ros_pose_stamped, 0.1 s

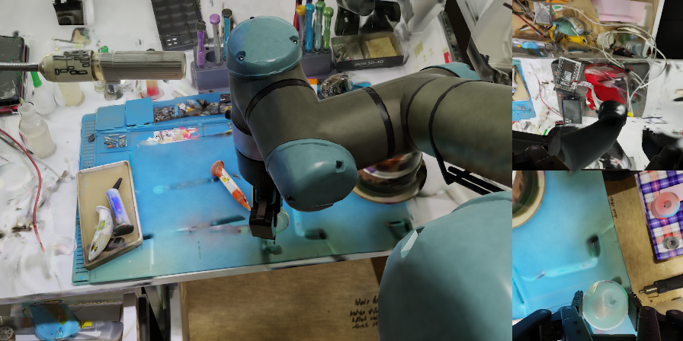R 493 -56 57, -1 0 -100, -96 29 1, 50. L 371 522 416, 48 -1 -88, 1 100 -1, 87. Camera -7 -3 845, 59 -5 -80, -13 -99 -4
right_pose: {position: {x: 0.4932, y: -0.0560, z: 0.0571}, orientation: {x: 0.594, y: -0.804, z: -0.003, w: 0.003}}
right_gripper: {position: 0.0503}
left_pose: {position: {x: 0.3708, y: 0.5223, z: 0.4155}, orientation: {x: 0.002, y: 0.969, z: -0.004, w: 0.246}}
left_gripper: {position: 0.0871}

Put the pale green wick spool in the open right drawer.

right_pose: {position: {x: 0.4508, y: -0.0598, z: 0.0849}, orientation: {x: 0.595, y: -0.804, z: -0.002, w: 0.002}}
right_gripper: {position: 0.0106}
left_pose: {position: {x: 0.3708, y: 0.5223, z: 0.4156}, orientation: {x: 0.002, y: 0.969, z: -0.004, w: 0.246}}
left_gripper: {position: 0.0872}
